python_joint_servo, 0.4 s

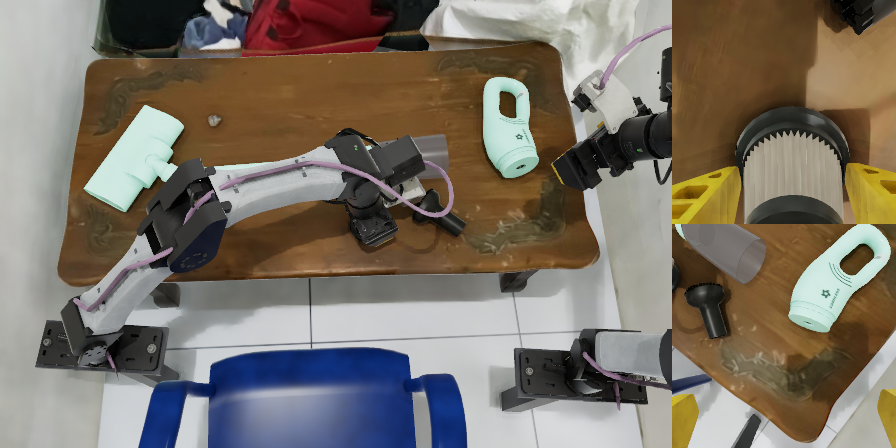R joints 0 77 84 -73 -21 -38, 288 -340 256, 36 36 -86, 69 -73 -1, 92. L joints -61 138 118 -60 0 0, 251 -43 32, 9 -15 -98, -87 -49 0, 56. Camera -167 -9 1015, 38 3 -92, 6 -100 0
right.servo_j([0.007, 1.351, 1.464, -1.281, -0.363, -0.671])
right.gripper.move(0.092)
left.servo_j([-1.057, 2.409, 2.058, -1.040, -0.002, 0.003])
left.gripper.move(0.056)

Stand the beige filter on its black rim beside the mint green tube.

right.gripper.move(0.093)
left.servo_j([-1.054, 2.372, 2.103, -1.123, -0.002, 0.005])
left.gripper.move(0.052)
